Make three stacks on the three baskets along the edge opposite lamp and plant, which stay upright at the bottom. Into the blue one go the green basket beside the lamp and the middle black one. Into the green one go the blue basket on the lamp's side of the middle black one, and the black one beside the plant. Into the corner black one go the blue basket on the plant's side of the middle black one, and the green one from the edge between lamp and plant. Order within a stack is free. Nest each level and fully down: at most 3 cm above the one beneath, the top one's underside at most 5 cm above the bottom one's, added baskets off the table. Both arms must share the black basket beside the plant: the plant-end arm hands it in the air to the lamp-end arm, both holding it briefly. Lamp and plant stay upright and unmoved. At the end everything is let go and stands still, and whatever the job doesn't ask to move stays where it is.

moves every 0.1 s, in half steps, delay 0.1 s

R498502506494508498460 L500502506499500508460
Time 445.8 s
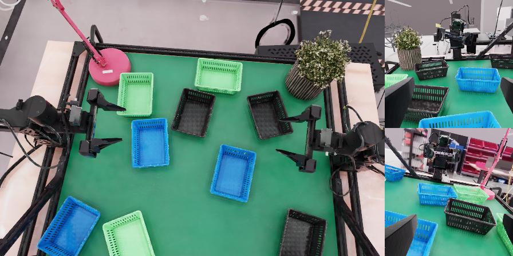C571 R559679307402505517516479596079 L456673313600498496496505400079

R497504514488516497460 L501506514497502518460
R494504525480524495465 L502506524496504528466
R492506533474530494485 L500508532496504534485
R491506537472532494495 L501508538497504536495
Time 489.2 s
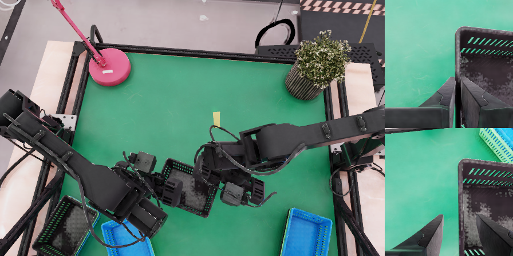C571 R517682269463585461409476534030 L480687281538584538590476465005

R556460520500500500540 L472502476500528500496
R561466518500500500540 L464500466500536500496
R565472515500500500535 L457498459500538500496
R567476513500500500515 L453498455500538500496
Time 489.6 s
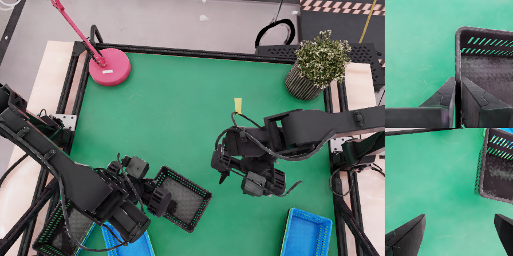C571 R529675272463584461409476534072 L474687275545584529580476444005

R567480513500500500505 L448496452500538500496
R569482511 L446496450500538500496
R542488505 L466498470502524500496
R530492504 L468500472500522500496
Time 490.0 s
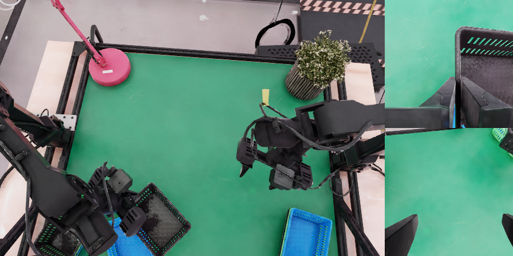C571 R541671275463584461409476534077 L464686266551584517564476427005

R528494504 L464500468500524500496
R526496504 L466500466500524500496
R512498501 L472502474500520500496
L477504480500518500496
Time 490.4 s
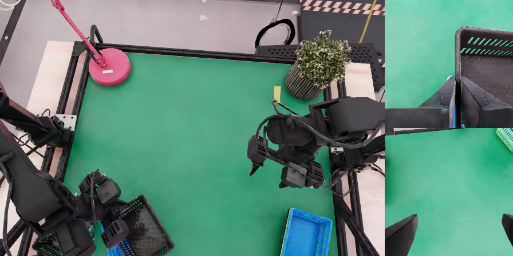C571 R545669275463584461409476534077 L458686260553584509553475419005

L477506482500516500496
L483504483500514500496
L485502485500512500496
L489502491500508500496
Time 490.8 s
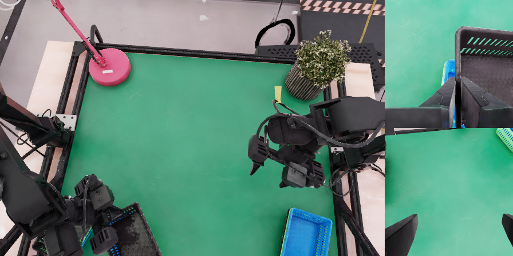C571 R545669275463584461409476534077 L454687257554584503544475414005

L494504494500506500496
L496506496500508500496
L496508496500508500496
L494508494500508500496
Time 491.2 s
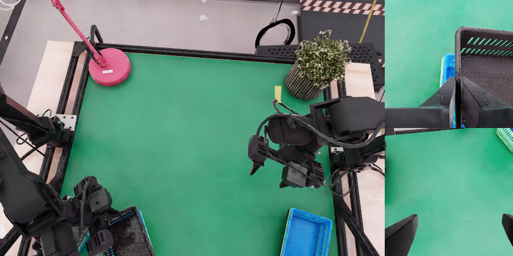C571 R545669275463584461409476534077 L453688256554584501540475412005

L494508494500508500496
L496506496500506500496
hold
hold
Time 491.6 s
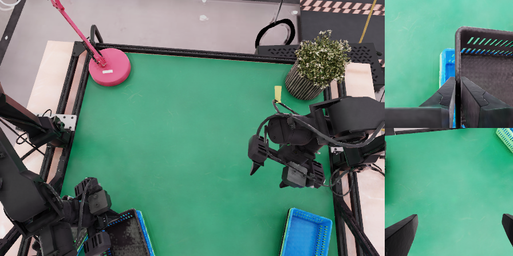C571 R545669275463584461409476534077 L453689255554584499536476410005

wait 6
L500520500
L504540500500502500496
L502550500
L502550500
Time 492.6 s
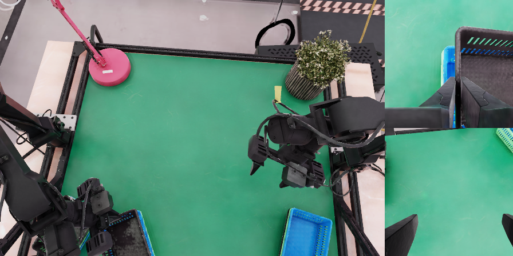C571 R545669275463584461409476534077 L453695255554584498535475410005

L500538500
L500526500
L502512500500500500515
L502504500500500500515
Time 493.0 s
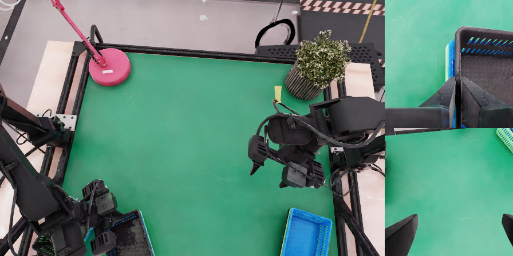C571 R545669275463584461409476534077 L453701255554584498535475410006

L500500500500500500512
hold
hold
hold
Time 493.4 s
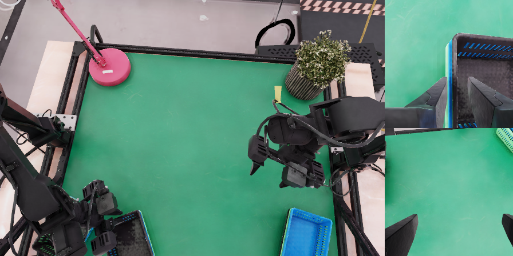C571 R545669275463584461409476534077 L453701255554584498535475410018

hold
L484478499500500500513
L470456500500500500513
L454426499500500500508
L442412506
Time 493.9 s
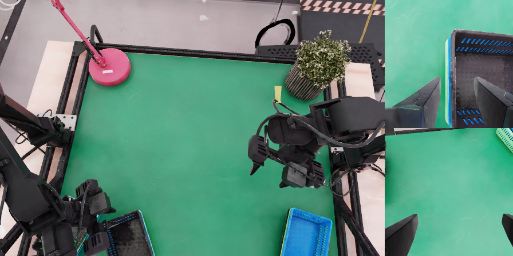C571 R545669275463584461409476534077 L448693255553584498535476410031

L448418504500500500540
L458436503500500500540
L480466501500500500535
L494488500500498500515
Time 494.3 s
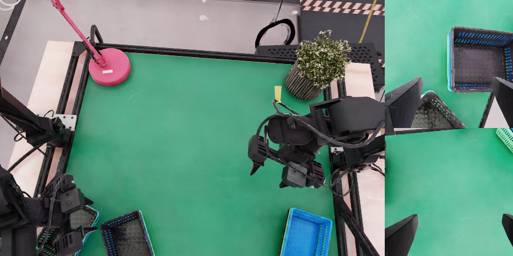C571 R545669275463584461409476534077 L439680255553585498535476410073

L500502500500498500506
hold
hold
hold
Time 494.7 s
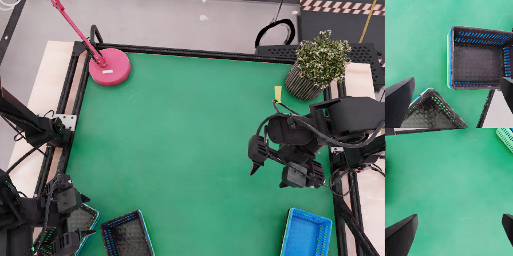C571 R545669275463584461409476534077 L439680255553585498535476410078

hold
hold
hold
hold
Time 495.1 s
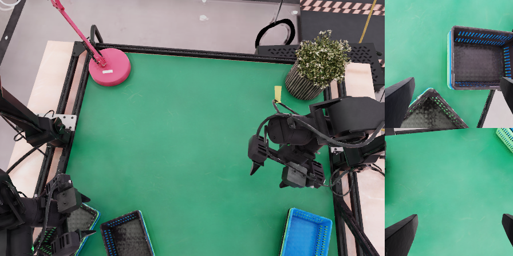C571 R545669275463584461409476534077 L439680255553585498535476410078

hold
hold
hold
hold
